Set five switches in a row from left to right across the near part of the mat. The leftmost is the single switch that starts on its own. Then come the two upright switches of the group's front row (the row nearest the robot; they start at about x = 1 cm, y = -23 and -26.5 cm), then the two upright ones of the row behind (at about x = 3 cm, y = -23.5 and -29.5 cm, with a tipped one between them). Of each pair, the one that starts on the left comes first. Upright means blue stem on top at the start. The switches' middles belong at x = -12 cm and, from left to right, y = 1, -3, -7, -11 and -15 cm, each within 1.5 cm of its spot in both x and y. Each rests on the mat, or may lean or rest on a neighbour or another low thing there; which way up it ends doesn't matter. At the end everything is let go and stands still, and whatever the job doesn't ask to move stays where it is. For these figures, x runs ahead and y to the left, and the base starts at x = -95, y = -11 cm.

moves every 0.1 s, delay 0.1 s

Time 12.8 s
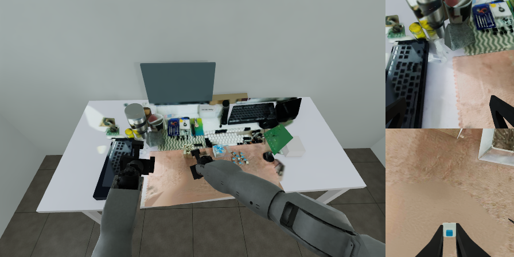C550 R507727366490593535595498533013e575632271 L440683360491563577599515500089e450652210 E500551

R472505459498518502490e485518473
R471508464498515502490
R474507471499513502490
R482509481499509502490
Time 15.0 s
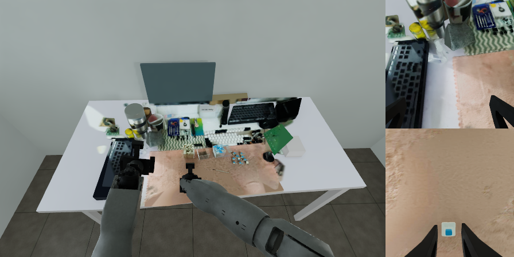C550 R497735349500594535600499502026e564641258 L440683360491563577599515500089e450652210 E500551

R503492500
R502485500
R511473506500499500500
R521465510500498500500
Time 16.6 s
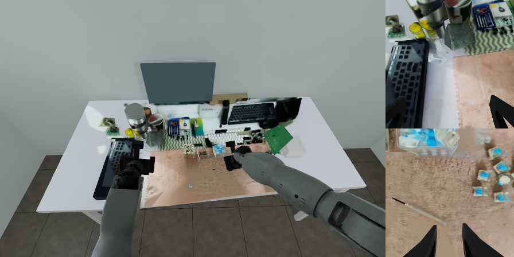C550 R550721374492594533598501522027e603626270 L440683360491563577599515500089e450652210 E500551

R517509515501499499500
R505511512e491492514
R498511507e489494512
R496507508
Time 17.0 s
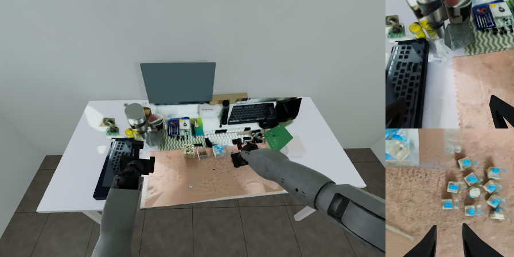C550 R557727378493594533597499523027e602623274 L440683360491563577599515500089e450652210 E500551

R499501511
R500501510
R500501507
R500501506
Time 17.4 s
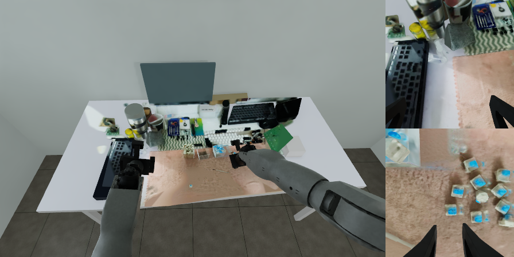C550 R557729380492594533597500523027e599623276 L440683360491563577599515500089e450652210 E500551

R500499505
R500498504
R499497503
R500497504
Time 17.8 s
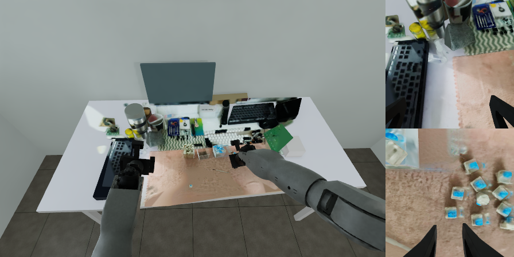C550 R556730380492594533597500522027e597623276 L440683360491563577599515500089e450652210 E500551

R500498503
R500498502
hold
hold
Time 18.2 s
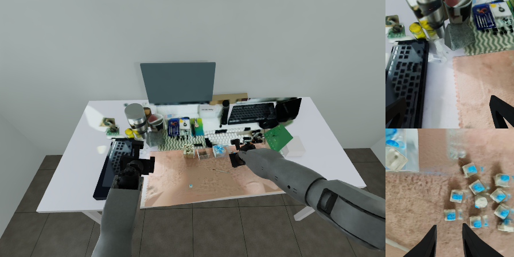C550 R556729381492594534597500522027e597623277 L440683360491563577599515500089e450652210 E500551

hold
R500505502500498500500
R499508503
R499506504500498500500
R497504504
R498504505500498500500
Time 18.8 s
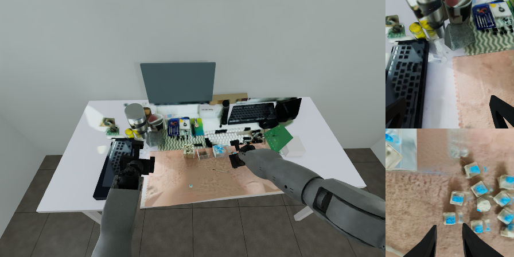C550 R556732382491594533597500525027e594623278 L440683360491563577599515500089e450652210 E500551

R499506504
R498505504
R497504503500499500500
R497503502
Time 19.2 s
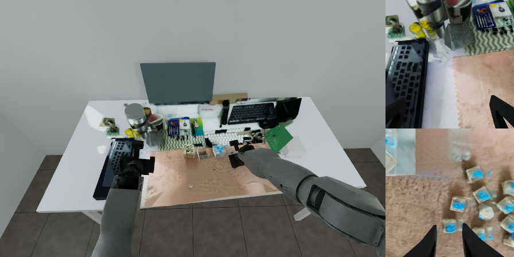C550 R556734383491594533596500527027e591623279 L440683360491563577599515500089e450652210 E500551

R498501502
R499500502500499500472
R499500501500499500472
R500499502501500500485
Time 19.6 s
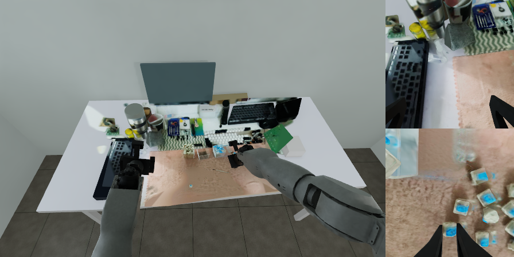C550 R556735383490594532596500528014e589623280 L440683360491563577599515500089e450652210 E500551

R500499501501500500487
R500500500500500500487
R501501500500500500487
hold
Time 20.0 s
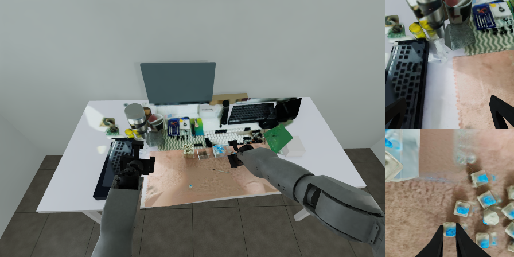C550 R555734383490594533596500528013e589622280 L440683360491563577599515500089e450652210 E500551

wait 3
R502499500
R505499500
R505493499
R502486499
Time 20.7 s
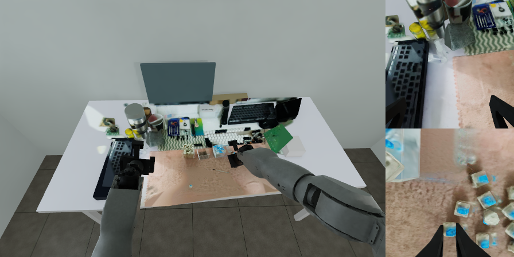C550 R555734383490594533596500529013e590622280 L440683360491563577599515500089e450652210 E500551

R499474496500502500490
R497464494500504500490
R478473481499505501490
R462489467499506500490
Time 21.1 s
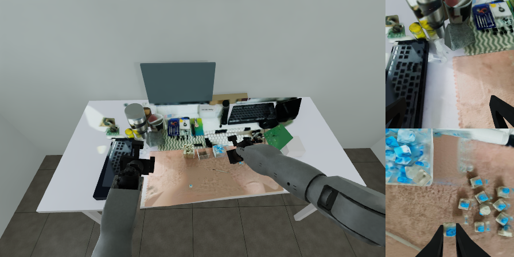C550 R553722383492593535597499525013e598622277 L440683360491563577599515500089e450652210 E500551

R451506456498506501490
R438513451498504503490e488519482
R439512454498505502490e483518485
R444506461499505501490
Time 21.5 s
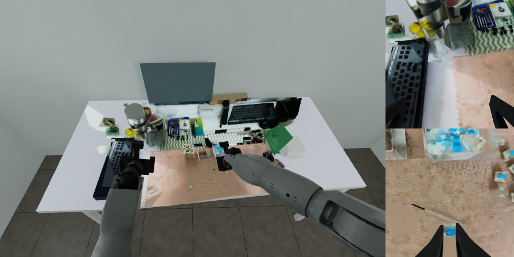C550 R537723369496594534599498515013e597628270 L440683360491563577599515500089e450652210 E500551

R446502467500506502490
R446503466500506502490
R452506468499505502490
R457510469498503502490
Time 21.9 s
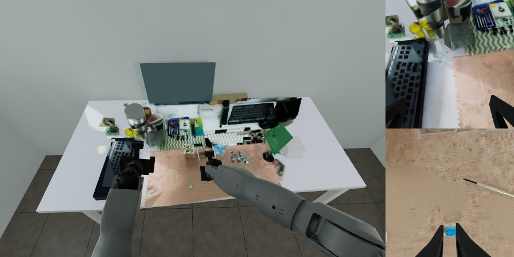C550 R518723358499593536600498507013e589634265 L440683360491563577599515500089e450652210 E500551

R469512476499503501490
R477513483500503500490
R488515490
R494516494499501500490
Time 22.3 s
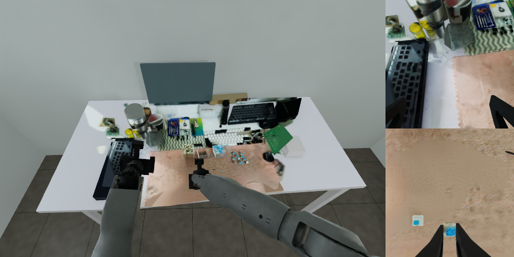C550 R507727350499594535600500502013e581637262 L440683360491563577599515500089e450652210 E500551

R499515497
R500513498
R499510497
R498508498
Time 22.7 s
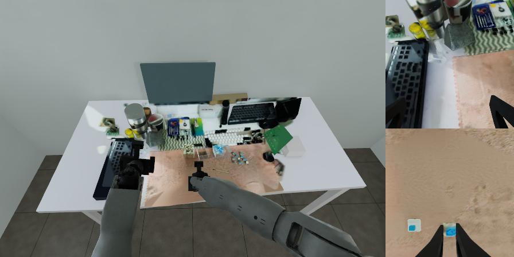C550 R507732350500594535600500501013e578638262 L440683360491563577599515500089e450652210 E500551

R498506498
R499506498
R499503499e495503496
R499502499e496503496
